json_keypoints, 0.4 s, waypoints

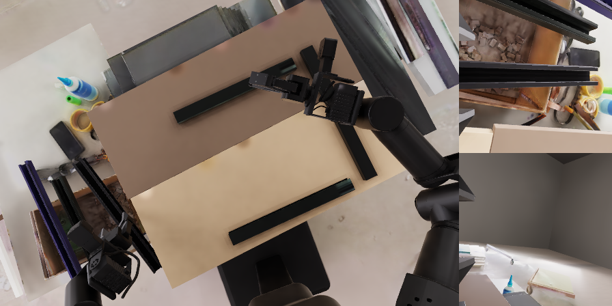R 568 -130 248, 57 82 2, 16 -8 -98, 61. L 356 384 36, 48 15 -87, 31 -95 0, 73. Camera 396 -24 919, 5 1 -100, -35 -94 -3
{"right": {"points": [500.5, -229.2, 245.4, 561.9, -126.9, 288.1, 575.1, -133.7, 208.2]}, "left": {"points": [299.3, 365.3, 139.6, 370.8, 339.5, 35.7, 342.1, 428.2, 35.7]}}

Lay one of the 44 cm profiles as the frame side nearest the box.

{"right": {"points": [438.8, -267.8, 304.3, 498.5, -163.6, 345.4, 498.5, -163.7, 263.0]}, "left": {"points": [299.3, 365.3, 139.6, 370.8, 339.3, 35.6, 342.0, 428.3, 35.7]}}
